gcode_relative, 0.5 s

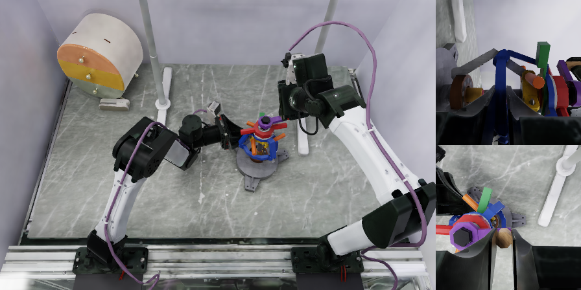R 353 -173 254, 66 17 -73, 25 -97 0, 17. L 358 -91 111, 28 -96 3, 5 5 100, 12. Camera -175 42 954, 51 -4 -86, -1 -100 4

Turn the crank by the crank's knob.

T1 G91 G1 X-15.0 Y2.9 Z5.7 A2.5 B-1.7 C1.4 S0.0
T2 G91 G1 X-9.7 Y-8.0 Z4.8 A0.0 B-0.9 C-2.8 S0.0
